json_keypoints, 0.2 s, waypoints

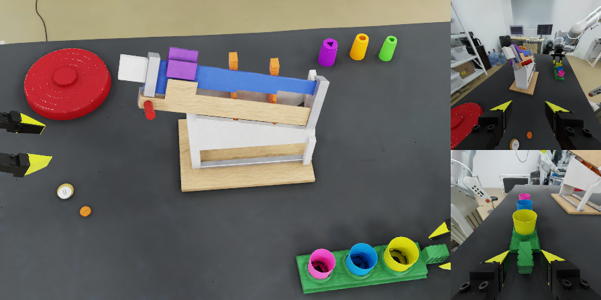R 453 -313 33, -5 77 -64, 100 6 0, 46. L 580 309 227, 22 -76 -61, -96 -28 0, 54. Camera 182 68 842, 52 -3 -85, -7 -100 0
{"right": {"points": [458.7, -405.4, 109.6, 420.2, -315.3, 33.0, 485.9, -311.3, 33.0]}, "left": {"points": [554.5, 400.5, 300.9, 545.1, 299.2, 227.4, 615.8, 319.5, 227.2]}}

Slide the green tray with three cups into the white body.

{"right": {"points": [458.1, -400.4, 103.5, 419.4, -310.1, 27.3, 484.8, -306.0, 27.1]}, "left": {"points": [554.6, 400.4, 300.9, 545.4, 299.1, 227.3, 615.9, 319.4, 227.1]}}
